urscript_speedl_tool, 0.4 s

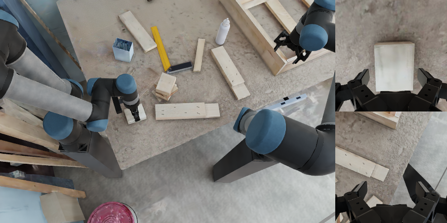R 520 817 611, -1 100 0, 72 0 -69, 85. L -150 1080 457, 0 100 0, -34 0 94, 85. Camera 1135, 1 92 39, 100 -2 0

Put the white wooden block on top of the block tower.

speedl(in_tool([0.000, 0.000, 0.000, 0.00, 0.00, 0.00]), a=5) # right
rq_move(0) # right
speedl(in_tool([0.002, 0.004, 0.061, 0.00, 0.00, 0.00]), a=5) # left
rq_move(0) # left
